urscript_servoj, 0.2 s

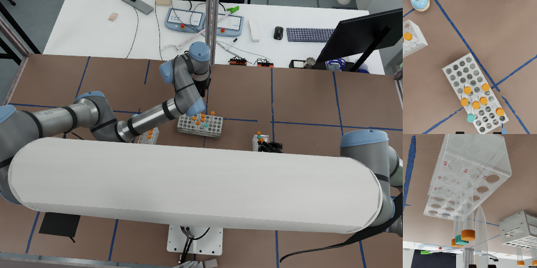R joints 10 -101 116 -22 51 222, 376 -293 175, 74 39 -54, -47 88 0, 15. L joints -45 -157 -92 -59 -120 -110, 521 25 332, 0 0 -100, 81 -58 0, 36. Camera -151 -27 1394, 42 3 -91, 7 -100 0
servoj([0.1780, -1.7589, 2.0187, -0.3795, 0.8821, 3.8687]) # right
rq_move(211) # right
servoj([-0.7892, -2.7362, -1.5978, -1.0259, -2.0980, -1.9254]) # left
rq_move(150) # left

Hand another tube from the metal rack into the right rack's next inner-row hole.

servoj([0.1683, -1.7773, 2.0248, -0.3706, 0.8681, 3.8734]) # right
rq_move(255) # right
